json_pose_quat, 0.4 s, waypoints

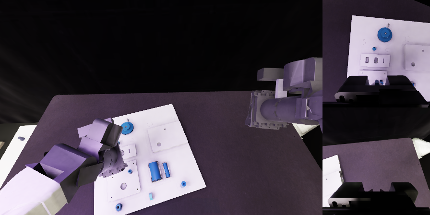R 362 -315 169, 56 -11 -82, -18 -98 1, 21. L 282 125 78, 39 4 -92, 26 -96 7, 9. Camera 166 -20 565, 58 -2 -81, -7 -100 -3
{"right": {"position": [0.362, -0.315, 0.169], "rotation": [0.030, 0.950, -0.086, 0.299], "gripper": 0.021}, "left": {"position": [0.282, 0.125, 0.078], "rotation": [0.007, 0.970, 0.134, 0.201], "gripper": 0.009}}

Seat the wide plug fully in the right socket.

{"right": {"position": [0.362, -0.314, 0.169]}, "left": {"position": [0.341, 0.139, 0.061], "rotation": [0.028, 0.975, 0.109, 0.192], "gripper": 0.000}}
